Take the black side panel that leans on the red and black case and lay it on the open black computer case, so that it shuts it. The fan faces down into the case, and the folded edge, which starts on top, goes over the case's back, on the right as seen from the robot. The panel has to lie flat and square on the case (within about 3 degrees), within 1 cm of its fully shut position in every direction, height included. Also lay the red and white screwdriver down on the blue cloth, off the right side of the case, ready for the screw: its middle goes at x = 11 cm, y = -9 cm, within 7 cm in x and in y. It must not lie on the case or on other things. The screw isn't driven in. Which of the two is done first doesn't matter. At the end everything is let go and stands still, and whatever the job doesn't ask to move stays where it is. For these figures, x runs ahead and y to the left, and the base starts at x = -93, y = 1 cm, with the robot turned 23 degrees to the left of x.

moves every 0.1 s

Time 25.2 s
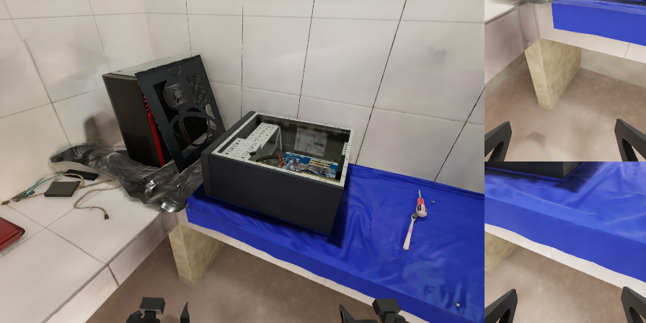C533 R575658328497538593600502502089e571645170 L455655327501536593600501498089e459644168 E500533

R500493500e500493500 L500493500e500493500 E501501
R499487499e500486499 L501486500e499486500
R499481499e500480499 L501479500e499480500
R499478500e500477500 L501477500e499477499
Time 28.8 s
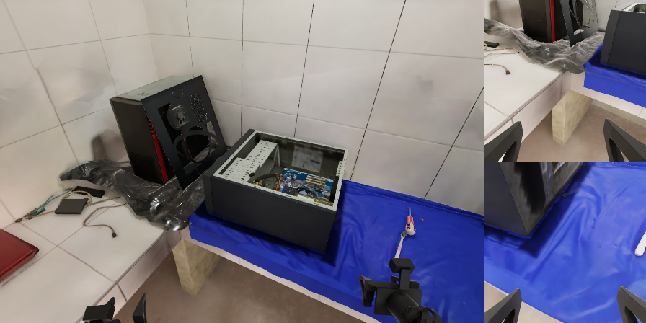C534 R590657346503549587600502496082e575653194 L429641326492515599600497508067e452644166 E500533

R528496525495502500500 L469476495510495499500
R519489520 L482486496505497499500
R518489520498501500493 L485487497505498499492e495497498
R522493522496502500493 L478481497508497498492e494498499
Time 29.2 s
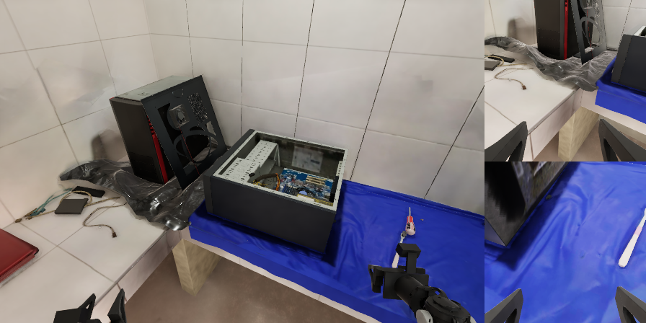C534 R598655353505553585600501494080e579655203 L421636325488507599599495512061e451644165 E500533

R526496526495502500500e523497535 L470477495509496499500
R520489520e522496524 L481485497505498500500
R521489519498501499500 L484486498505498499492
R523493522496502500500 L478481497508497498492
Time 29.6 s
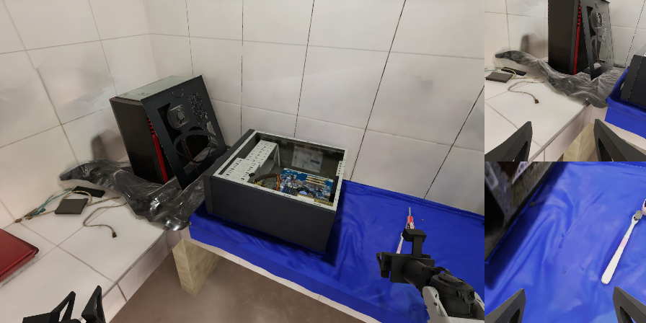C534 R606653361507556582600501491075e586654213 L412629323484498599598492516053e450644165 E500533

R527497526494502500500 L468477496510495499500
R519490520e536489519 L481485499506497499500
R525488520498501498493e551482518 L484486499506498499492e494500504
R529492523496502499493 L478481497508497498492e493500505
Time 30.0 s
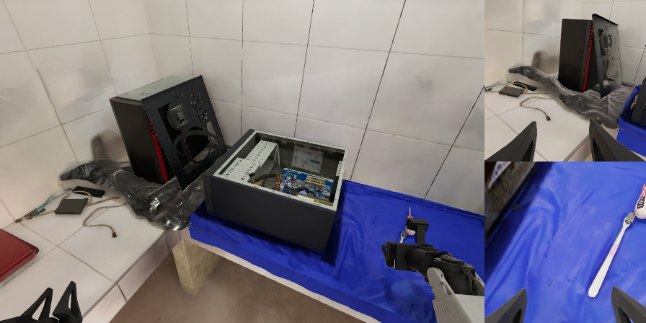C534 R614655368507563577599503488070e600650222 L401622321478487597597488521043e449645167 E500533

R529493525495501499500 L472479496508496499495
R527489520497501498500e543477521 L481484499506498500500
R523488517498501498500e531481518 L494492501
R518491515499502498500 L500497502
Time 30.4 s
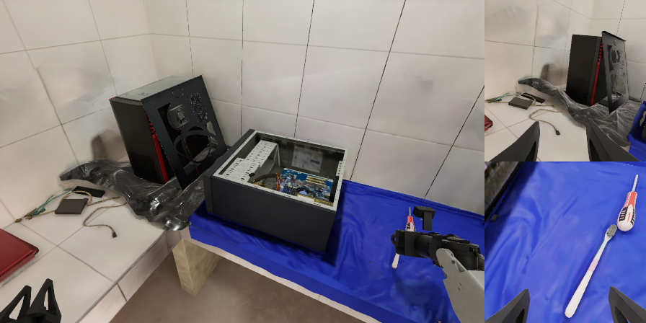C534 R623652375510566574599500487068e615643229 L394617320475481595596486523040e448645169 E500533

R511496513498501499500 L501498501
R509496511e520485511 L501498501
R510494510499500500500e523483509 L501498501
R514492508 L501498501
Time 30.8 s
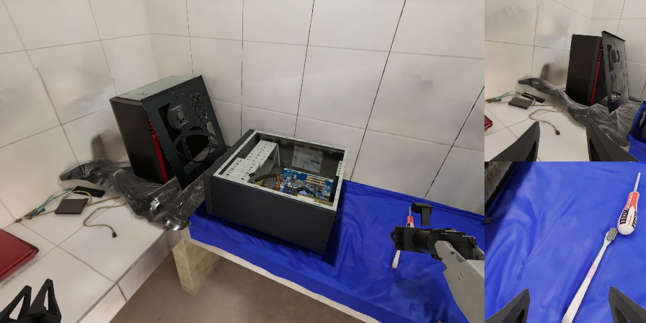C534 R625653379509569572599501486068e621639233 L394617320475481595596486523040e448645169 E500533

R511492507500501499500 L501497501
R505495507e517485506 L501497501
R503498506499500500500e521482505 L501498500
R509495506
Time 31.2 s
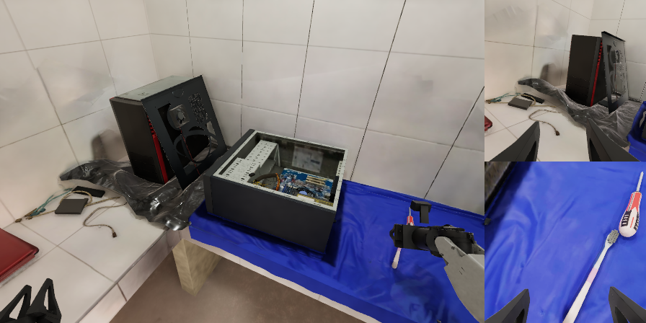C534 R627653381509570571599501486068e627634235 L394617320475481595596486523040e448645169 E500533

R514490505
R504493503e506493503
R499497501e504495501
R498499501
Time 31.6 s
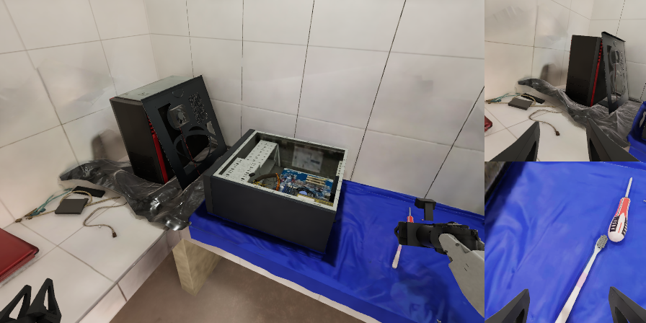C534 R629652382511570571599500485068e629632236 L394617320475481595596486523040e448645169 E500533

R500497501
R500496501
R500496501
R500497501
R500497501
R500497501
R500497501
R500497501
R500498501
R500498500
R500498500
hold
E570564
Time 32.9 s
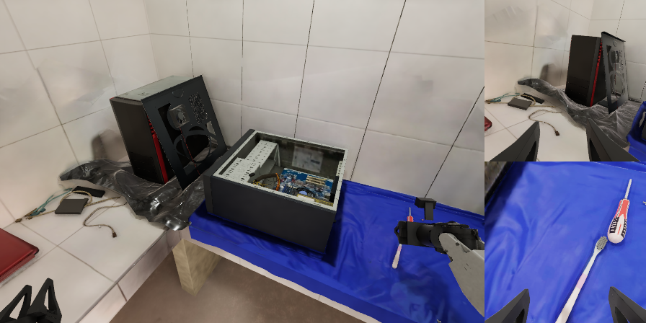C534 R630652382511569571599500485068e629632236 L394617321475480595596486523040e448645169 E502535

E570564
E536526
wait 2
B504502497
B508505494
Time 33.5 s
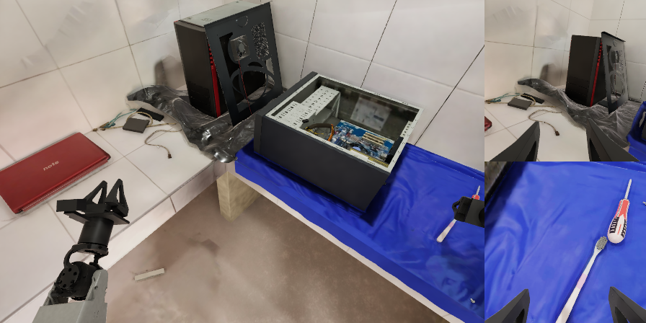C547 R664651341528569567592500461068e628632200 L421617340499480598599486498040e436645180 E514546

B512507492
B516510490
R500498500 B517511489
B518511489
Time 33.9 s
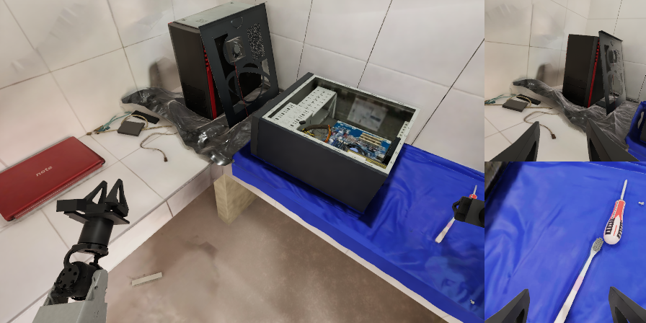C547 R665651345528569566592500461068e628631204 L421616344499480598599486498040e435644184 E514546

B517511489
B517511489
B517511489
R500498501 B517511489
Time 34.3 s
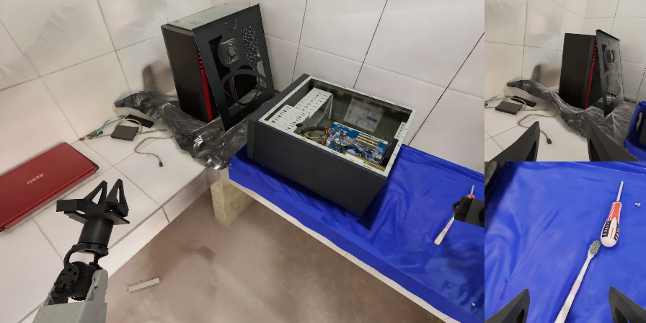C547 R664651346527569567593500463068e630632205 L420617342498480598599486499040e437645182 E514546

B518511489
B518511490
B518511490
B517511490
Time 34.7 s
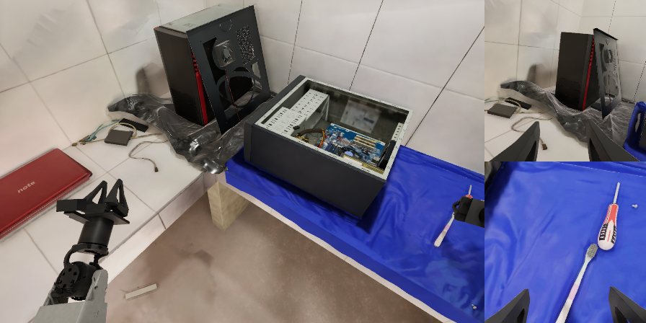C547 R666652341528569567592500461068e630632200 L423617340499480598599486498040e438645180 E514546

B517511489
B517511489
B517511489
B517511489
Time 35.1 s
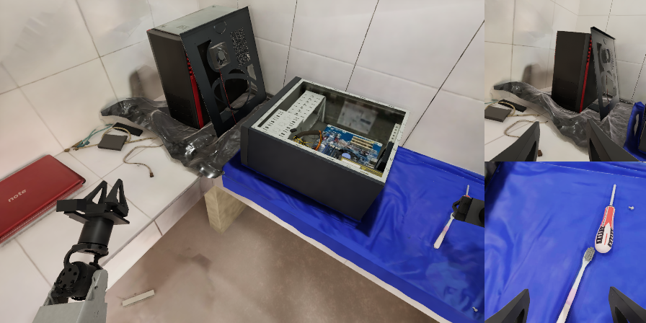C547 R662646343528569567592500462068e626627202 L418612341499480598599486498040e434640181 E514546

B517511489
B517511489
B517511489
B517511489
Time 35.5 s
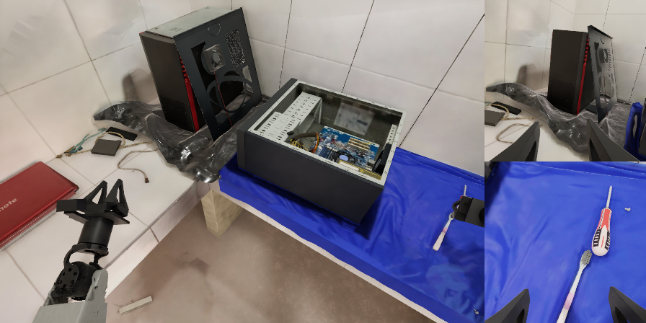C547 R663650344528569566592500461068e626630203 L419615344500480598599486497040e433644184 E514546

B518511489
B518511489
B518512489
B517512490
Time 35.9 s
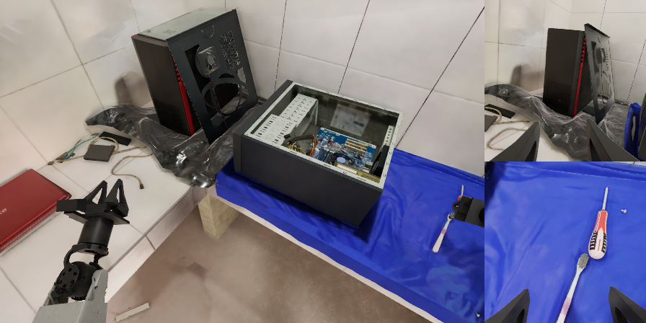C547 R661651345527569567593500462068e626631204 L418616341498480598599486499040e434645181 E514546

B517512490
B517511490
B517511489
B517511489
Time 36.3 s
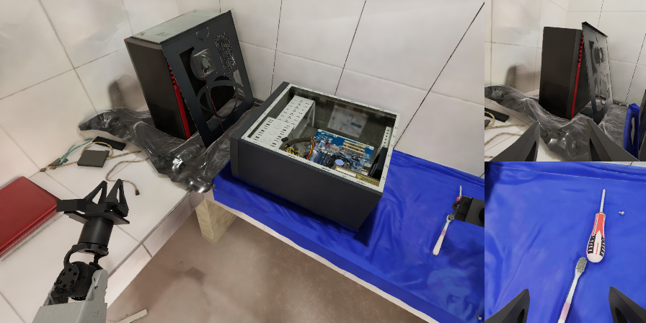C547 R664649344528569567592500461068e627629203 L420614344500480598599486498040e434643183 E514546

B517511489
B517511489
B517511489
B517511489
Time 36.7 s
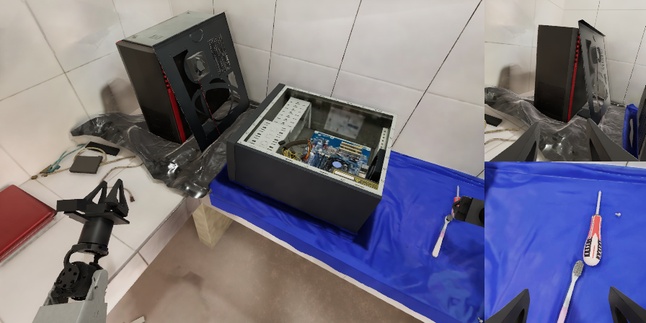C546 R662649342529569566592500460068e623629202 L418614345501480598599486496040e430643185 E514546

B517511489
B517511489
B517511490
B517511489
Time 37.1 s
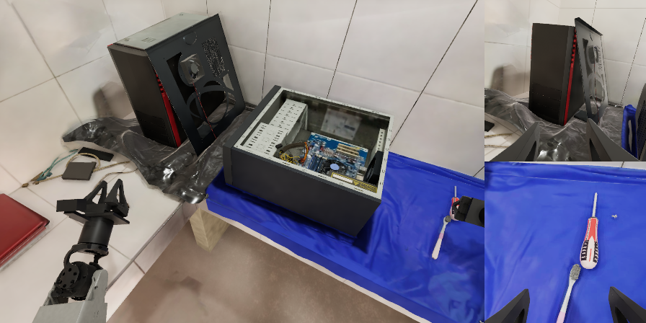C547 R666652346528569567592500462068e630633204 L422618344499480598599486498040e437646184 E514546

B517511490
B517512489
B517512489
B517512489
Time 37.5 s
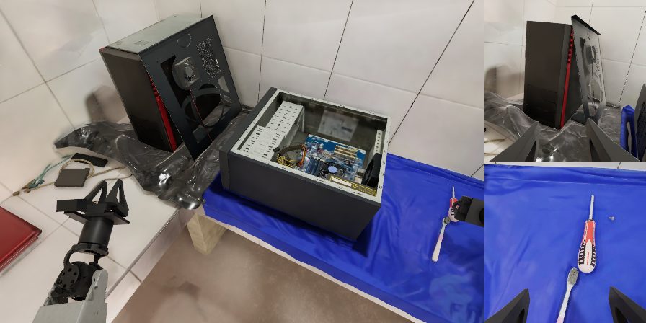C547 R665650344528569567592500461068e629631203 L422616343499480598599486498040e436644183 E514546

B517511489
B517511489
B517511489
B517511489
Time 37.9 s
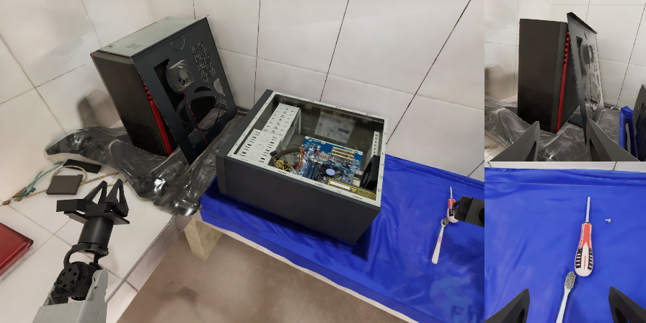C547 R663651344528569567592500461068e627631204 L420616344499480598599486498040e434644184 E514546

B517511489
B517511490
B517511490
B517511489
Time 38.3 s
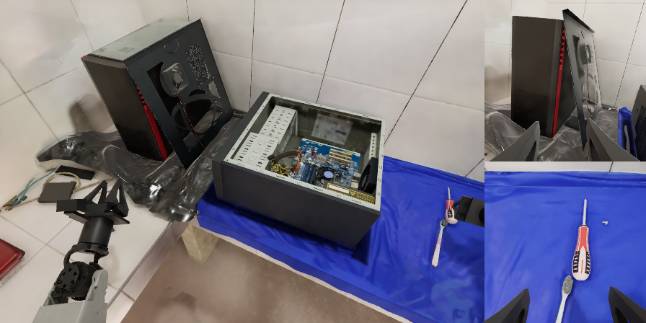C547 R664648344528569567592500461068e628629203 L420614342499480598599486498040e435642182 E514546

B517512489
B517512489
B517512489
B517511489
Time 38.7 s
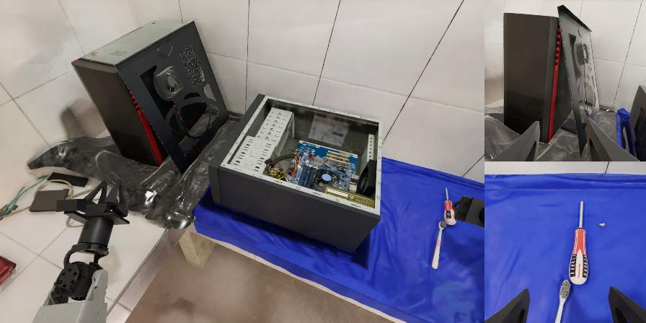C547 R663650340529569566592500460068e625630200 L420615343501480598599486496040e432643183 E514546

B517511489
B517511490
B517511489
B517512489
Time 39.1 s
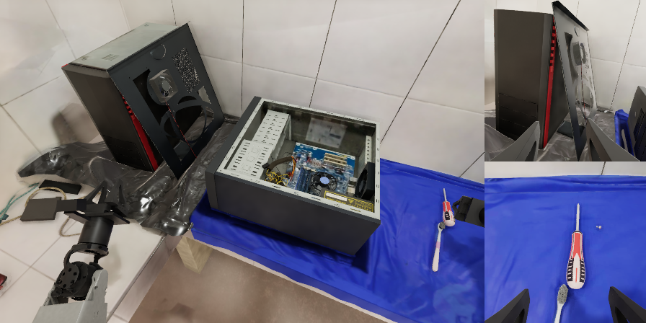C547 R665648343528569567592500462068e629628202 L421613341499480598599486498040e437641181 E514546

B517512489
B517512489
B517511490
B517511490
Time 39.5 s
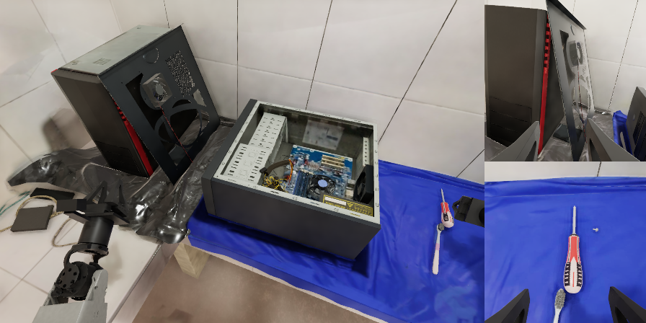C547 R667647346528569567592500461068e631627205 L424612346499480598599486498040e438641186 E514546

B517511489
B517511489
B517511489
B512509493
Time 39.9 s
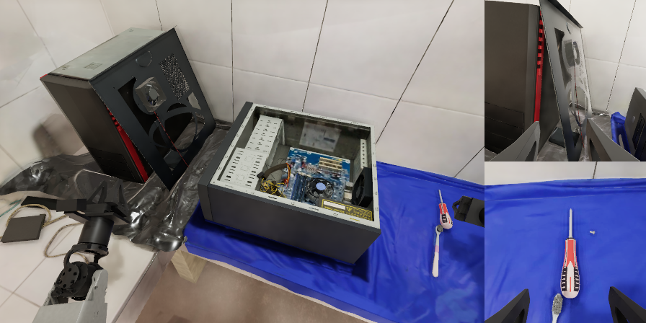C547 R665652344528569567592500461068e628632202 L421617343500480598599486498040e436646182 E514546

B508507496
B504504498
hold
hold
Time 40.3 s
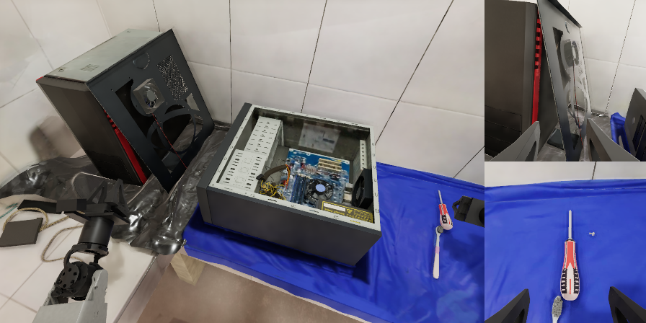C547 R666650346529569566592500461068e629630206 L422615347500480598599486497040e436644187 E514546

hold
R503512505499501500495
R506526511499501501495
R507529512e509490508
R506529512e511489508
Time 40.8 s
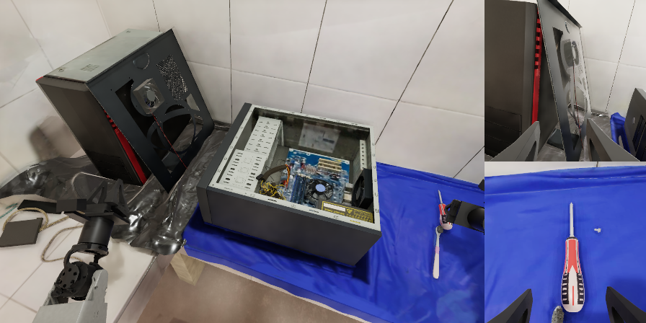C547 R666661350527570566592501460063e629630208 L422615347500480598599486497040e436644187 E514546

R511526512
R515517511
R509517511
R503521511e501496511
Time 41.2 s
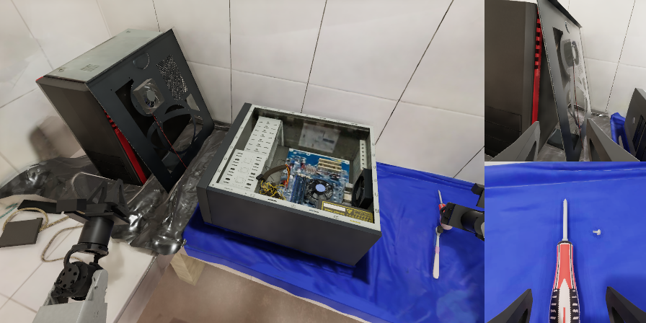C547 R671670353529570565591500459063e631628212 L422615347500480598599486497040e436644187 E514546

R502524510e500496512
R504522508
R505509506
R502500504
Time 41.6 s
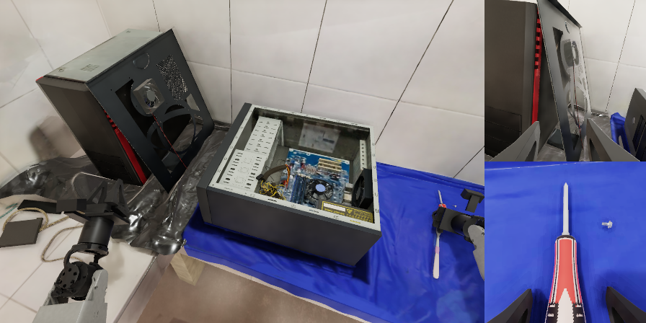C547 R672678355529570565591500459063e630628215 L422615347500480598599486497040e436644187 E514546

R500496502501500500460
R500497501501500500460
R499498501500500500460
R499499500500500500470
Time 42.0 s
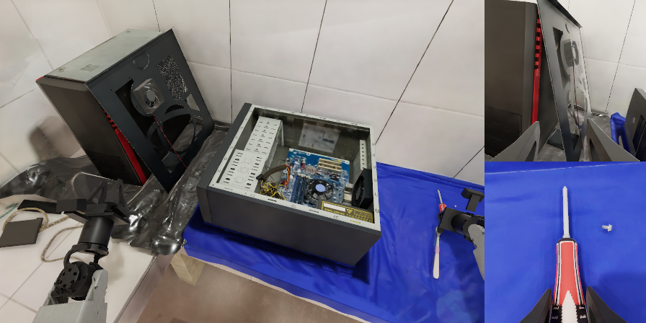C547 R672677356529570565591500459030e630628216 L422615347500480598599486497040e436644187 E514546

R499499500500500500471
R499499500500500500471
R500477503
R501454505
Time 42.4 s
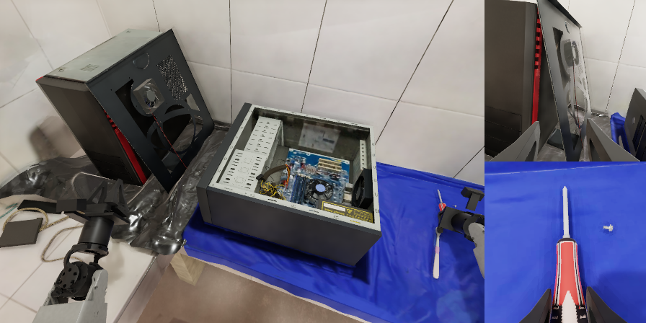C547 R671674356528571565591500460030e630628216 L422615347500480598599486497040e436644187 E514546

R501460506
R505478504
R503497499
R500501498
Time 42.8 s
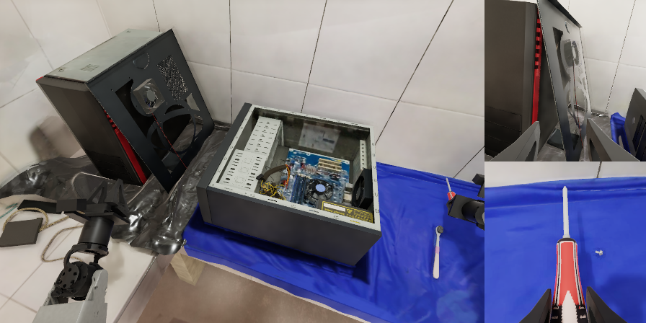C547 R673664358529569566591501459030e632626217 L422615347500480598599486497040e436644187 E514546

R499502499
hold
hold
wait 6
R486498506
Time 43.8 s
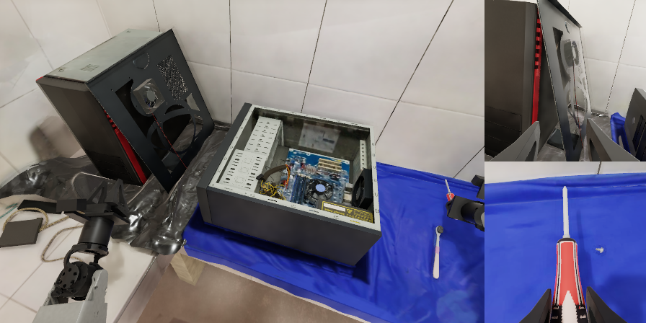C547 R672665358530569566591500459030e631626217 L422615347500480598599486497040e436644187 E514546

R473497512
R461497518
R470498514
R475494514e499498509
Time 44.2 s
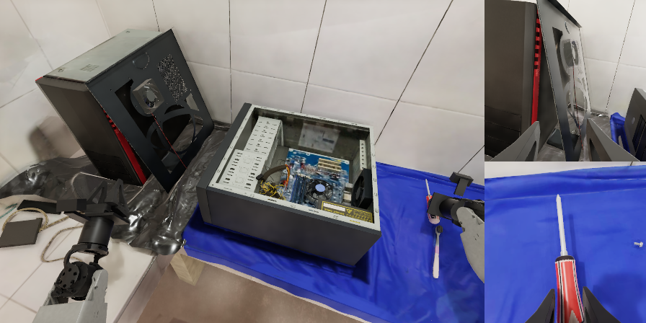C547 R660667362528570566592501460024e627630220 L422615347500480598599486497040e436644187 E514546

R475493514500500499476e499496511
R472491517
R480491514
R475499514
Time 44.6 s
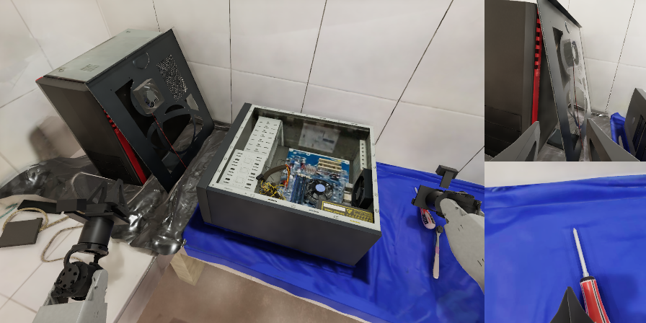C547 R651665368529569566591500459000e625630224 L422615347500480598599486497040e436644187 E514546

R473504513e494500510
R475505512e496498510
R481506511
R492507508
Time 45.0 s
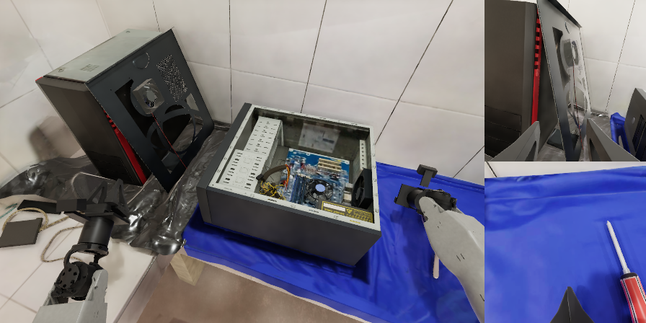C547 R642669372529570565592500460000e622631228 L422615347500480598599486497040e436644187 E514546

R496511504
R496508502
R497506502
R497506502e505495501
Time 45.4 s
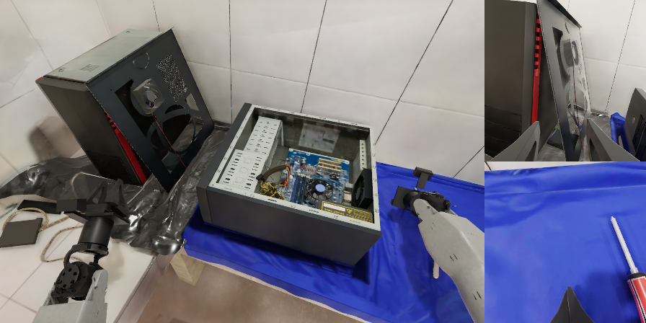C547 R642672372529570565591499459000e621632229 L422615347500480598599486497040e436644187 E514546

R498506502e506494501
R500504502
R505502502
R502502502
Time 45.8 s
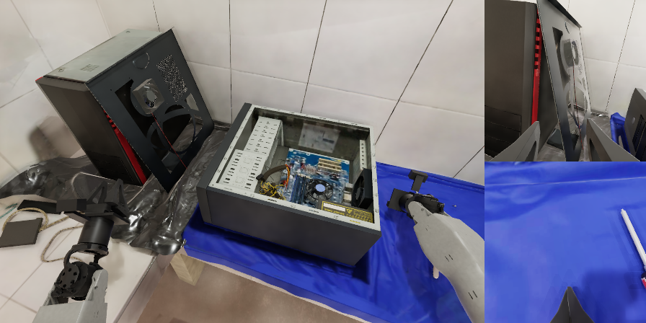C547 R640676373529570565591500459000e622631229 L422615347500480598599486497040e436644187 E514546

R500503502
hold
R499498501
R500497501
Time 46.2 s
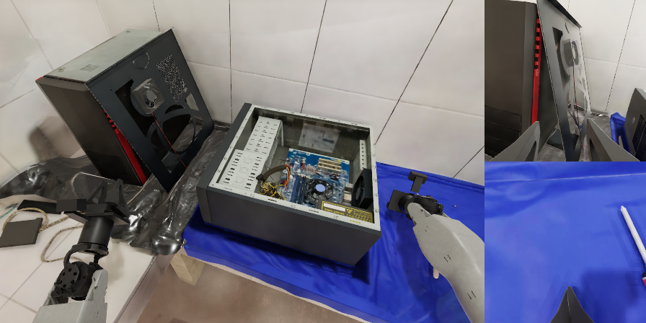C547 R641677373529570565591499459000e622631229 L422615347500480598599486497040e436644187 E514546

R500497501
R500497501
R500497501
R500497501
R500497501
R501497501
R500498501
R500498501
R501498501
R500498501
R501480493501499500514
R502464486501499500513
R510458477500498500528
R520466469499498499517
